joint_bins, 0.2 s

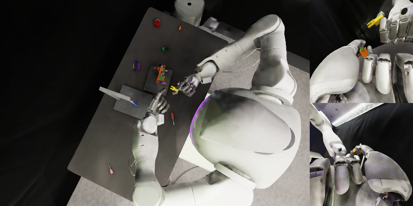R joints 36 -70 14 119 28 24 1, 309 -69 268, 21 67 72, -2 -73 68, 11, tips -47 -78 195, -45 -94 194, -29 -70 100, -9 -76 95, 8 -85 85. L joints 100 -37 -43 98 54 21 -16, 372 -49 226, -12 -91 39, -19 -37 -91, 14, tips -43 85 191, -41 105 190, -23 78 97, -4 79 90, 17 85 83. Camera 347 107 1089, 4 -9 -100, -90 -44 0

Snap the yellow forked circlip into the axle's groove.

128 128 128 128 128 128 128 0 128 128 128 128 128 128 128 128 128 128 128 128 128 128 128 126 128 127 134 131 116 142 41 128 128 128 128 128 128 128 128 128 128 128 128 128 128 128
